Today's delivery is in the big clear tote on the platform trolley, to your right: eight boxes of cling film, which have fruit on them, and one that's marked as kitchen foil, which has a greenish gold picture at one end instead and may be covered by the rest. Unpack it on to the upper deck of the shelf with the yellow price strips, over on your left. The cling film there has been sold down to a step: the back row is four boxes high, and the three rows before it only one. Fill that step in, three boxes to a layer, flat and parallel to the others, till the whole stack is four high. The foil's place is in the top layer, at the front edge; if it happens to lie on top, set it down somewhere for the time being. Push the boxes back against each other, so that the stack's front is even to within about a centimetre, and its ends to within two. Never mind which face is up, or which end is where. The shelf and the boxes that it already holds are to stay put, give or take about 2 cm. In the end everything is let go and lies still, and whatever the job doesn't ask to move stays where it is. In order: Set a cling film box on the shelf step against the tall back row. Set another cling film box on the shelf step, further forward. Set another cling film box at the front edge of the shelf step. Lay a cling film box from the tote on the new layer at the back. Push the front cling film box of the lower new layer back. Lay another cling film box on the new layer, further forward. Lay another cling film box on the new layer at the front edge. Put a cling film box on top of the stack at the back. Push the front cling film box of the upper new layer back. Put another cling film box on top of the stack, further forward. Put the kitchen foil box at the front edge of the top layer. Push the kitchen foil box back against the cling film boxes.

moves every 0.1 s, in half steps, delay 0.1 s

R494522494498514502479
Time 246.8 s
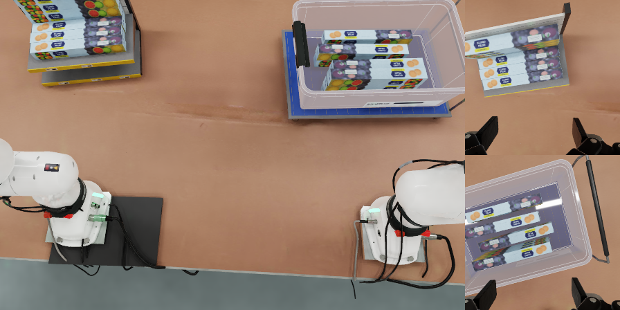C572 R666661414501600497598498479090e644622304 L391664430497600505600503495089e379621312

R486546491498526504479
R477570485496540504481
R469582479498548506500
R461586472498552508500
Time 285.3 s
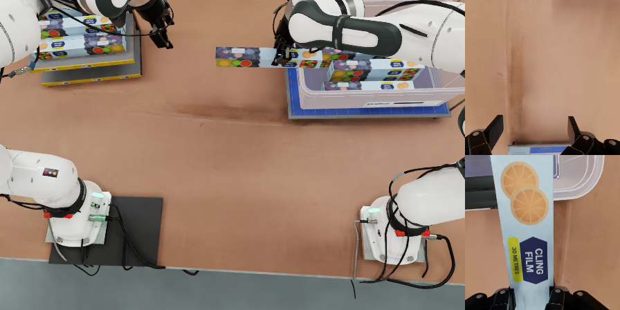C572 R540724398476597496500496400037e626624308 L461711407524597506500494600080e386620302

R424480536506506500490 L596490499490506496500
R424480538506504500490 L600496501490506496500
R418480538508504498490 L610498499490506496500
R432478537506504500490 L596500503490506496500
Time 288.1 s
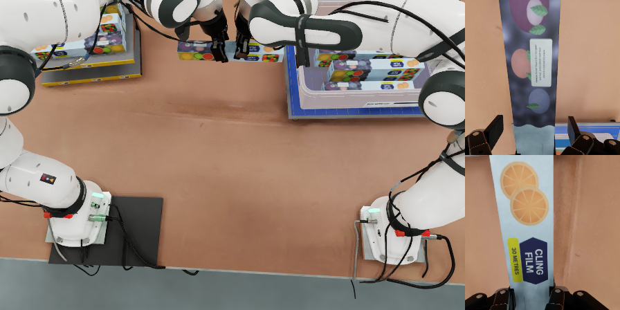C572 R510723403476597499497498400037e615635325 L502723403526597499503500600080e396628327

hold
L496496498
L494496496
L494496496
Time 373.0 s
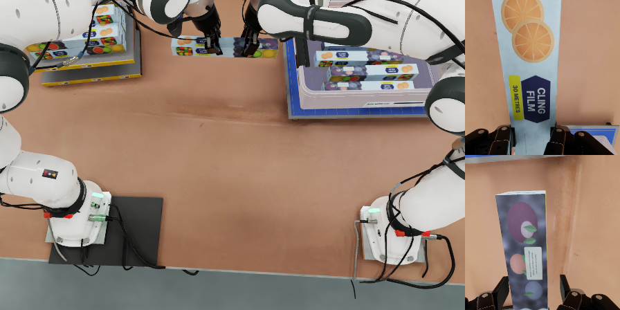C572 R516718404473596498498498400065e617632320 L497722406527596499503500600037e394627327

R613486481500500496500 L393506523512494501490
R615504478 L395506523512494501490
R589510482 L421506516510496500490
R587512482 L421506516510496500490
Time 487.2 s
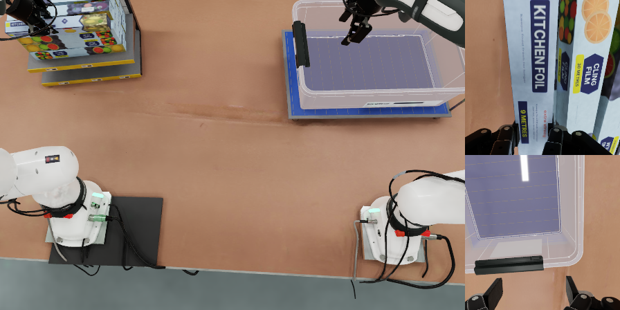C572 R585698401477597500497499400078e637620286 L364721425522594527488475596033e377620298

L492510510
L496506506
hold
hold
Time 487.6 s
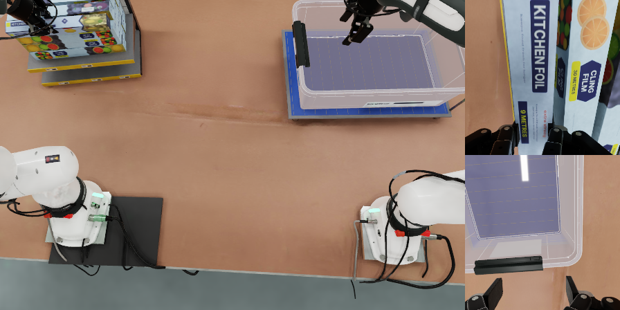C572 R586698400477597500497499400078e637619285 L363723427522594527488476596033e376620300

L502496498
L502496496
L502496496
L502496496
L502496496
L502496496
L502496496
L502496496
L502496496
L502498496
L502498494
L500500494
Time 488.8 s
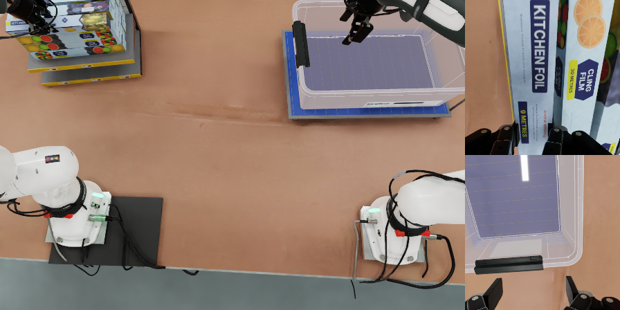C572 R586697401477597500497500400078e637619285 L363723427522594527488475596033e376620300

L500502494
L500504494
L500504494
L502502496
L500502496
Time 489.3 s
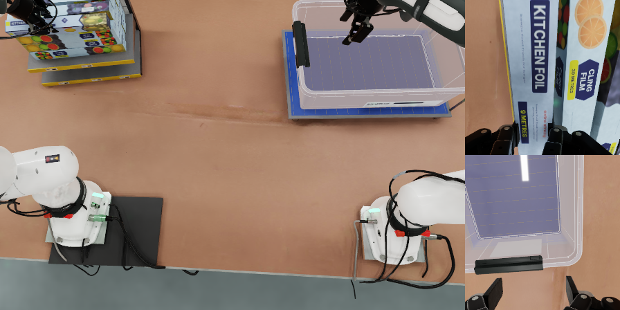C572 R586697400477597500497500400078e637619285 L363722427522594527488475596033e377620300

L500500498
hold
hold
hold
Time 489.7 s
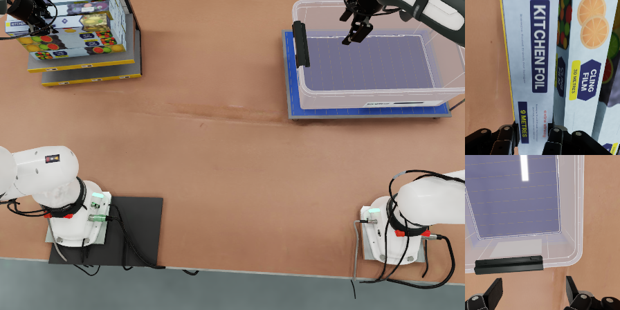C572 R586698401477597500497499400078e637620286 L363723427522594527488475596033e377620300

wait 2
L500504506
L501508512500502498490
L499512516500502496490
L499514520
L499518524
L497524526
L497524528
L497520528
L495514530
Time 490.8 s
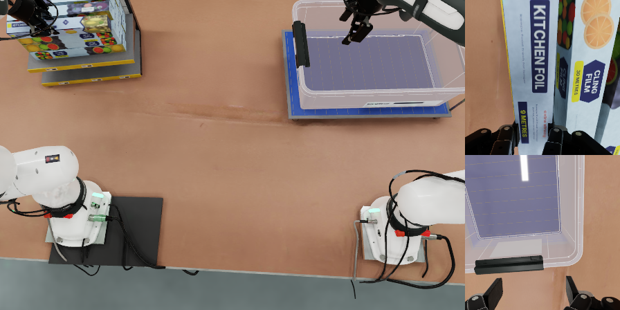C572 R586698401477597500497499400078e637620286 L364724426522594526488476596033e376620301

L495510530
L495508530
L495508526
L497508518
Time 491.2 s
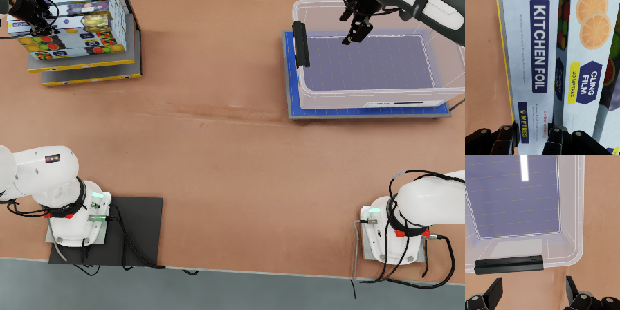C572 R586698401477597500497499400078e637620286 L364725428523594526489476596033e376620303

L498506510500500498514
L498502504500500498510
L500498498502500498510
L500498496500500500507
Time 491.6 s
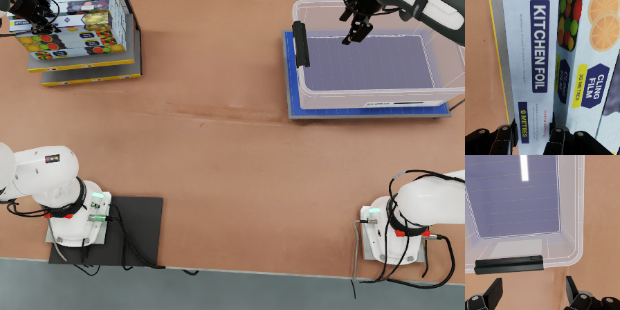C572 R586698401477597500497499400078e637620286 L363726431524593526489476596040e375620306

L502498496
L504498494
L504498494
L504498494
L502498494
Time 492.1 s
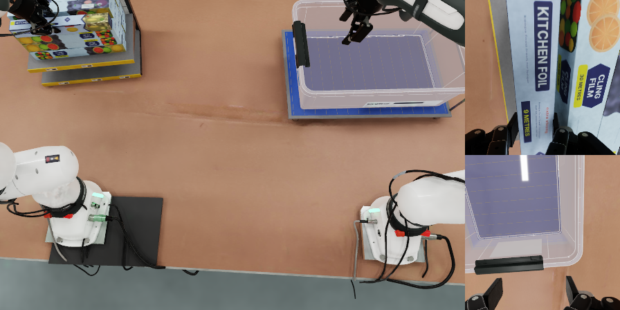C572 R586698401477597500497499400078e637620286 L363726431524593527488475596043e375620306

L502498494
L502498494
L502498494
L500498494
L500498494
L500500494
L500500494
L500500494
L498502494
L498502494
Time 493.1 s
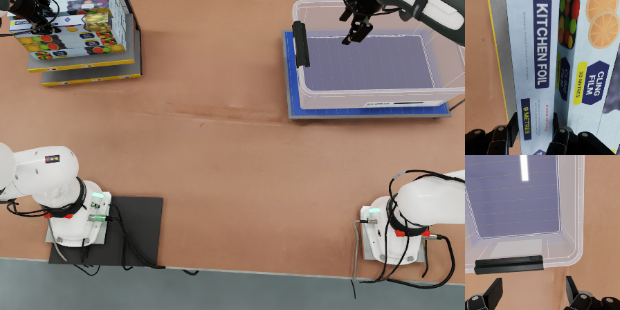C572 R585698401477597500497499400078e637620286 L363726431524593527489475596043e375620305

L498502494
L498502496
hold
hold
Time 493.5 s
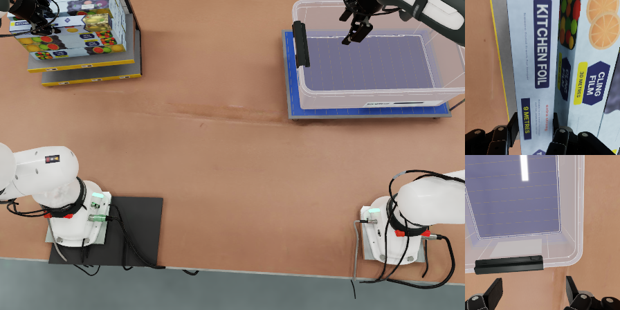C572 R585698401477597500497499400078e637620286 L363726430524593527489476596043e375620305

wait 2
L500492498
L502484496
L502474492
L502464490
L501456488
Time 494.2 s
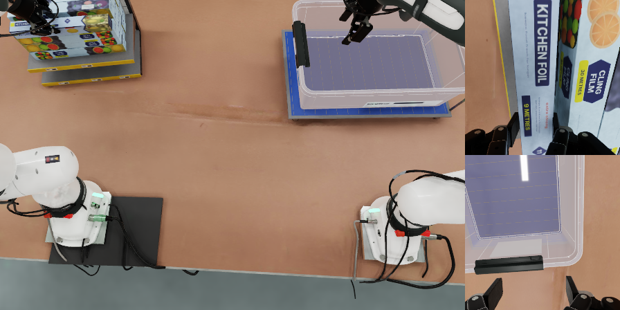C572 R585698401477597500497499400078e637620286 L364724429524594526489476596043e376620303

L499450488
L500460492514500501500
L498470500526500503500
L498484502536500504500
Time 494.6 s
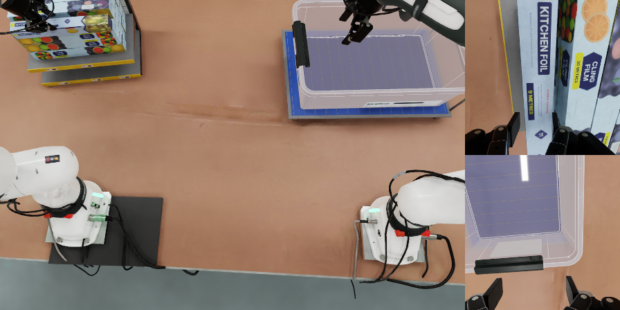C572 R585698401477597500497499400078e637620286 L364718427523593528488474596043e377620298

L504492502544502502500
L510508508534502500540
L511520514522502499540
L511528523512502499540
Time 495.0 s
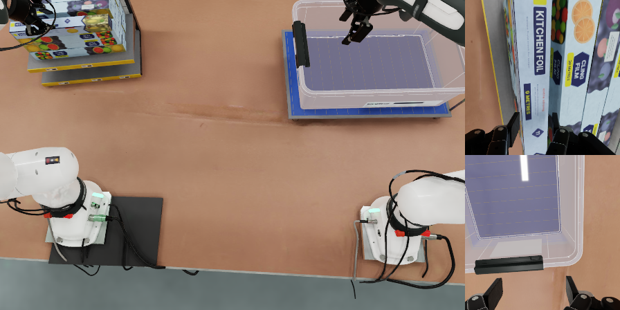C572 R585698401477597500497499400078e637620286 L363717428521588542489460591043e378620292

L512532535510502498530
L506526542508502498517
L502526546506502498500
L496520548
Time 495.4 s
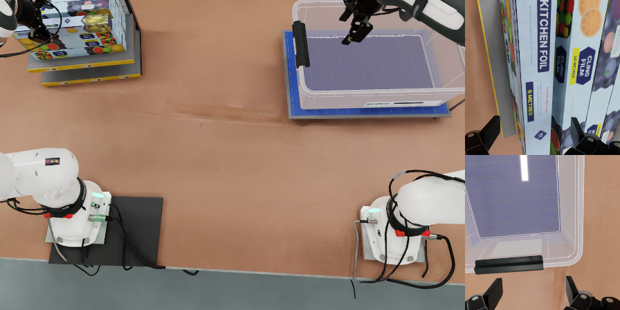C572 R585698401477597500497499400078e637620286 L365721428521587545489456589086e377620292

L494512552
L495504554
L495502556506502498500
L496504552
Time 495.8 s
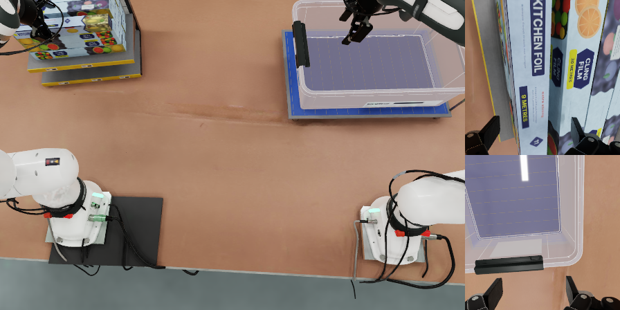C572 R585698401477597500497499400078e637620286 L365722431521587545489457589086e377620296

L496506550
L496506550
L496506546
L496506542
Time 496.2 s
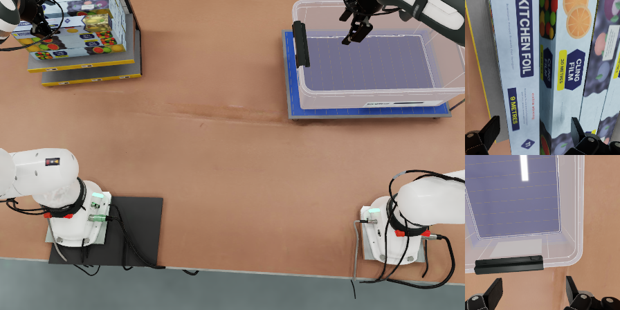C572 R585698401477597500497499400078e637620286 L365722433521587545489457589086e376620298

L498506538
L498506534
L498506532
L500506532
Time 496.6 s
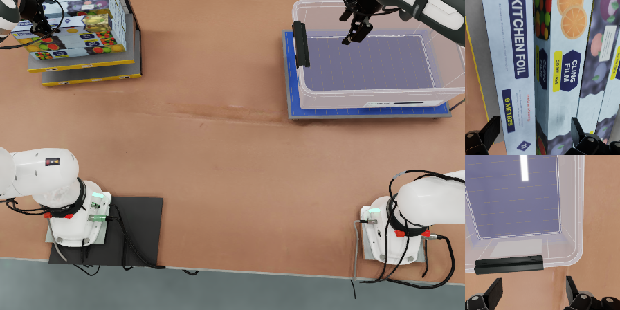C572 R585698401477597500497499400078e637620286 L364722435521587545489456589086e376620300

L499506528
L499506520
L499504514
L498500506
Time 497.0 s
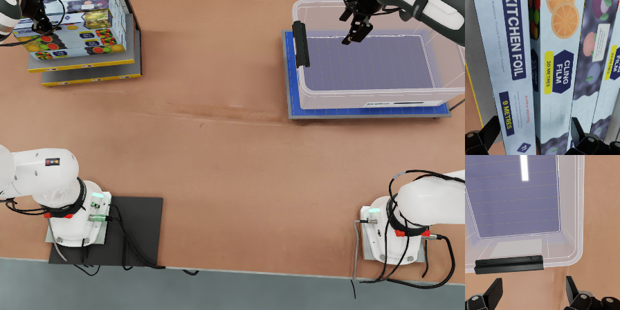C572 R585698401477597500497499400078e637620286 L364723438522586546489455589086e376620303

hold
L500496496
L502496494
L502496494
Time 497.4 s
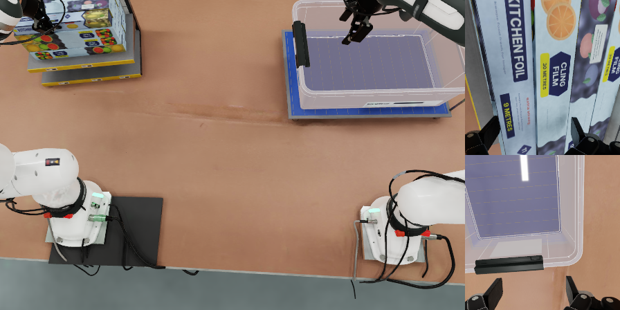C572 R585698401477597500497499400078e637620286 L364723440522586546489455589086e375620304

L502496494
L502496494
L502496494
L502496494
L502496494
L502496494
L502496494
L502498494
L502500494
L502502494
L502502496
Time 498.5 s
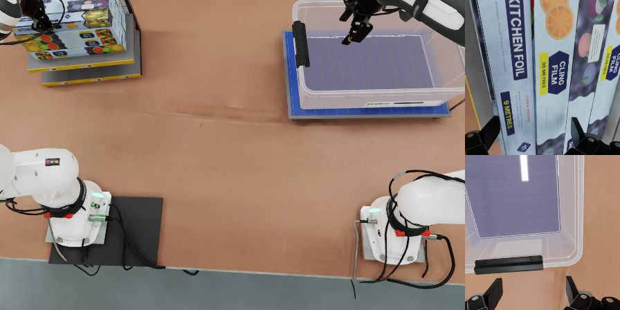C572 R586698401477597500497499400078e637620286 L364722439522586547489454588086e375620303

L502502496
L500502498
hold
L502496492
L503492482
L503478474
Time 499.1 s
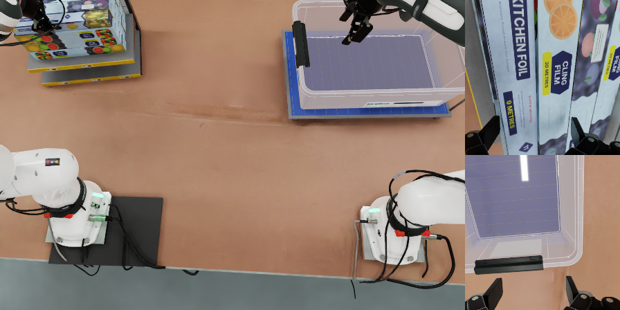C572 R586698401477597500497499400078e637620286 L364723438522586547489454588086e376620302

L504464468
L510436455496498502500
L511416443494496504500
L526408425487492515500
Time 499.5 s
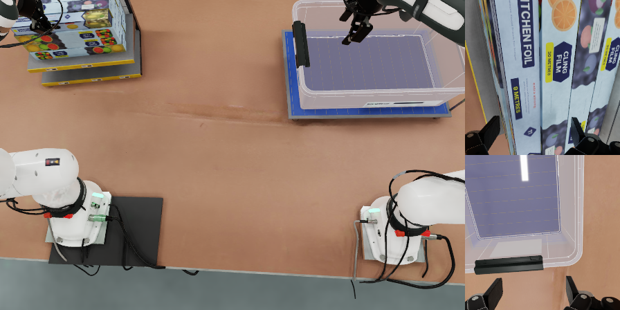C572 R586698401477597500497499400078e637620286 L366717435523585547490454588086e377620296

L540408412479488525500
L550420408475486531500
L550428410476484535500
L536444422478484533500
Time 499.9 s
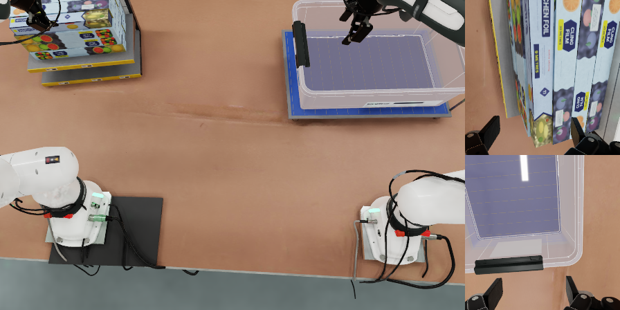C572 R586698401477597500497499400078e637620286 L373704426517590541490460591086e382621283

L523452437479484529500
L508462456483486525500
L497470472487488521500
L485480489491490516500
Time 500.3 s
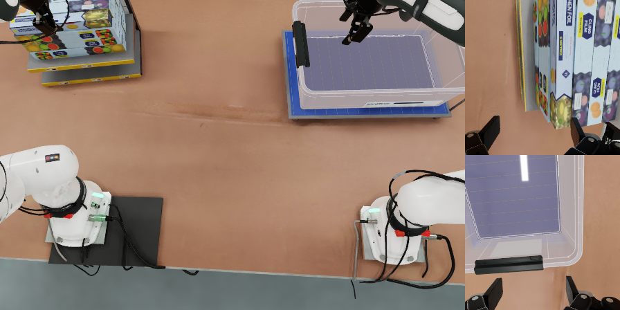C572 R586698401477597500497499400078e637620286 L383696413504594533491468594086e389625272

L480490499493490514500
L476494503495492512500
L476496505494492510500
L476496507496492510500
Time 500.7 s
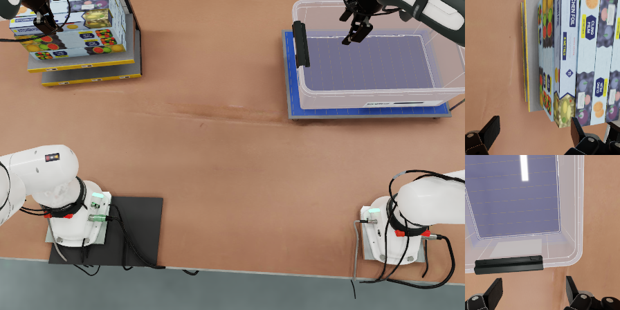C572 R586698401477597500497499400078e637620286 L384694411502595531490469595086e390625271

L476496507496492510500
L482496507496494508500
L490498506498496506500
L496500508
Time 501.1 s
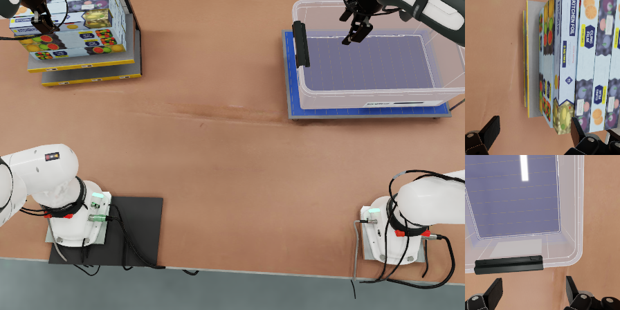C572 R586698401477597500497499400078e637620286 L381694411497595530489470595086e391625271

L500504508
L500504506
L500504506
L500502504
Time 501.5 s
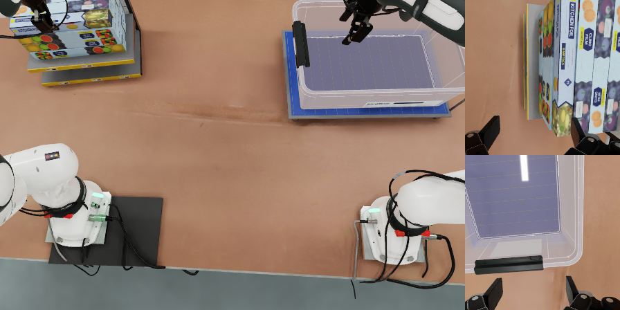C572 R586698401477597500497499400078e637620286 L381694412496595529488470595086e392625272

hold
hold
hold
hold
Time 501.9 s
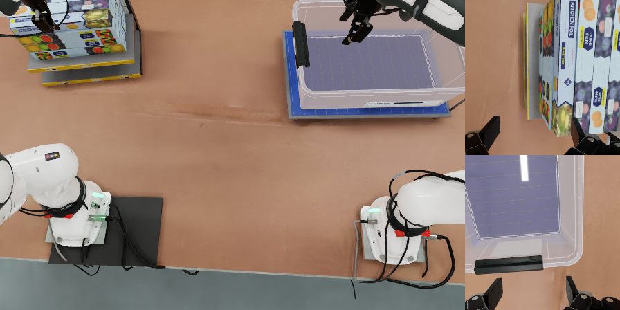C572 R586698401477597500497499400078e637620286 L381694412496596529488471595086e392625273

hold
hold
hold
hold
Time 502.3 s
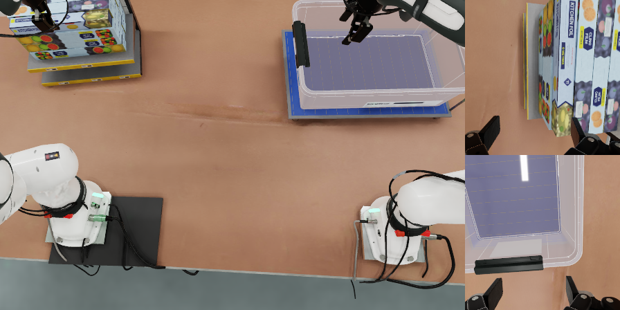C572 R586698401477597500497499400078e637620286 L381694412496596529488471595086e392625273

hold
hold
hold
hold
